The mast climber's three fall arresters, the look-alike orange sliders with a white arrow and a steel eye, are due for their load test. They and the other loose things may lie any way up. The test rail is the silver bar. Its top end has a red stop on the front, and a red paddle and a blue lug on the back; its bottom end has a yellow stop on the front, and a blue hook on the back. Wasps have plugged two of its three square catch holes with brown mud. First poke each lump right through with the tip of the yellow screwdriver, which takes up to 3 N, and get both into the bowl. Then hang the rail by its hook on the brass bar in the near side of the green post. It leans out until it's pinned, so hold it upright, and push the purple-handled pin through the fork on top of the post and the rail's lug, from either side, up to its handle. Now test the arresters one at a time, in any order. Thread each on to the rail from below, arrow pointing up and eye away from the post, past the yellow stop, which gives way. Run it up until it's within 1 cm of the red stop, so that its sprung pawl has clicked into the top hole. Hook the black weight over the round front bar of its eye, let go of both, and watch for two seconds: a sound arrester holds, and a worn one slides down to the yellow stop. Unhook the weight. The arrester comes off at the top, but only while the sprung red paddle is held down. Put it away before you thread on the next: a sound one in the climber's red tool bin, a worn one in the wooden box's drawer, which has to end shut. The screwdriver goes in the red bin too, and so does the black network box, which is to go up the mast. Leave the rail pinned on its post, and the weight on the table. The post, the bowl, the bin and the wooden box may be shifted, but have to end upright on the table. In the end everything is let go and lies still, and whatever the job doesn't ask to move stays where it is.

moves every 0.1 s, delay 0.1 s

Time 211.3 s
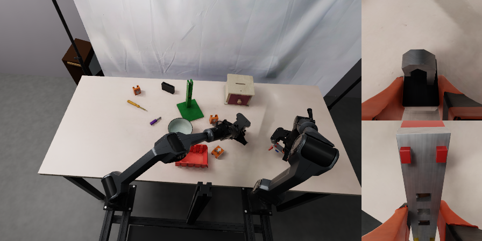C557 R630718344517597485565501576028 L584731382560569539555499417031

L509486507505501494490
L507489506505501495490
L506489505504501496490
L505491505504501496490
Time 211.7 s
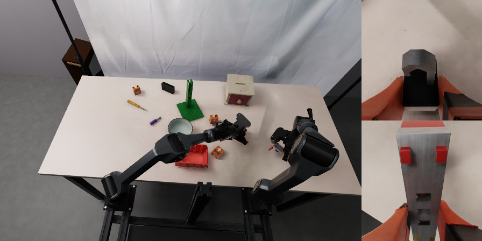C557 R630718344517597485565501576028 L585731383563566541555499417031

L504494504503501497490
L504495504503501497490
L503495504503501498490
L503496504503500498490
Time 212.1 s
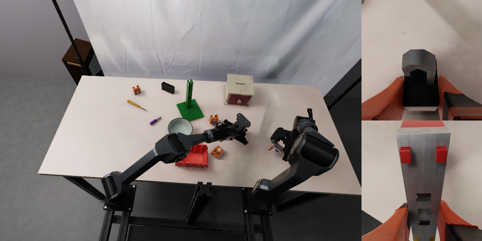C557 R630718344517597485565501576028 L586731383564565541555499417031

L502496504
L502496504
L501496503
L501496503
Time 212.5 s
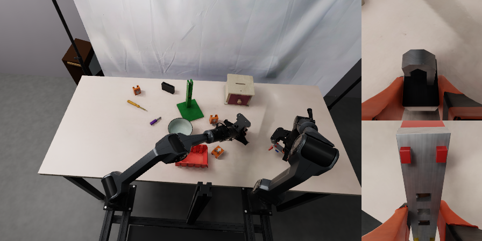C557 R630718344517597485565501576028 L586731383564564542556499417031

L501496503
L501496503
L501496502501501499520
L501497502501501499520
